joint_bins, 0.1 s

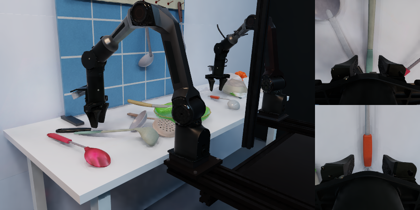R joints -16 107 -66 0 49 12, 341 -398 66, 9 -4 -99, 47 88 1, 51. L joints 14 111 -68 -4 52 -15, 347 368 55, 2 -2 -100, -51 86 -3, 46. Camera -402 839 358, 67 -69 -27, -72 -70 1

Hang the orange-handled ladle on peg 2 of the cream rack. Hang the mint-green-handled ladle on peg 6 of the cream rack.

128 128 128 128 128 128 130 128 128 128 128 128 128 117
